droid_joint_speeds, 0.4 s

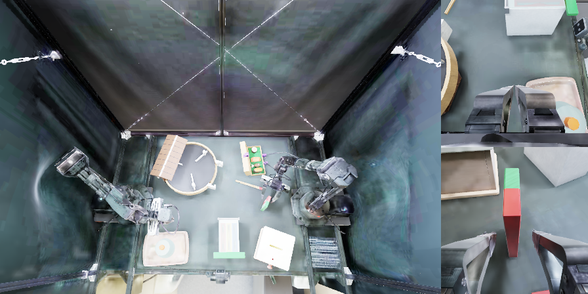R joints -51 3 53 52 72 -149, 27 -234 75, -73 35 -59, 44 90 0, 42. L joints -36 -38 51 26 49 -48, -94 222 193, -2 -58 -81, -100 2 1, 0. Camera -221 -1 1245, 42 1 -91, 1 -100 0

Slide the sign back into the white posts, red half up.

[0.08, 0.04, 0.03, 0.08, -0.07, -0.04, 0.40, 0.00, 0.00, 0.00, 0.00, 0.00, 0.00, 1.00]
